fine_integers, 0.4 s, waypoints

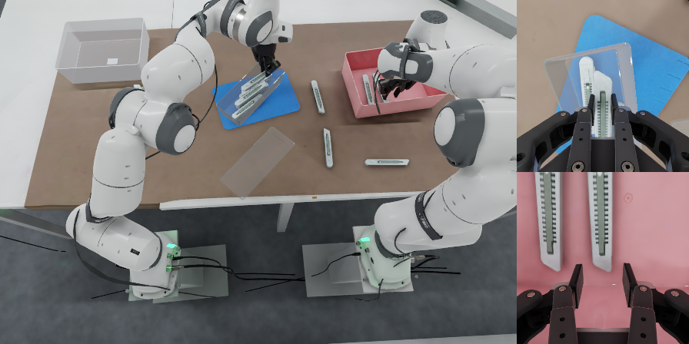R 513 -476 56, -2 -2 -100, 14 -99 2, 41. L 615 -19 91, -4 -2 -100, -79 -61 4, 22. Camera -156 20 1026, 37 0 -93, -4 -100 -2
51295,-47562,5583,31139,2215,-347,4120,61451,-1941,9050,27876,-13757,-381,2235

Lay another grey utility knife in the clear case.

52097,-47491,3433,31270,2602,-131,4100,63316,-1120,6837,28355,-13531,-47,91
